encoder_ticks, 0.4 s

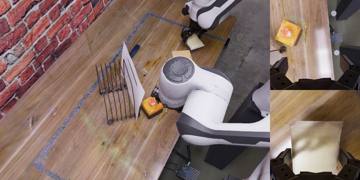R joints -19 11 2 -144 -2 155 -23, 444 -391 67, 0 -1 -100, -62 -78 0, 78. L joints -1 -30 -12 -157 -25 130 54, 360 130 242, 4 -24 -97, -99 8 -6, 85. Camera 273 550 996, 26 -47 -84, -88 -48 0
1827,2169,2072,406,2029,3815,1789,78,2037,1702,1917,260,1766,3524,2665,85

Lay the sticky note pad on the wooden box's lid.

1858,2010,2112,378,2058,3677,1916,38,2037,1702,1917,260,1766,3524,2665,85
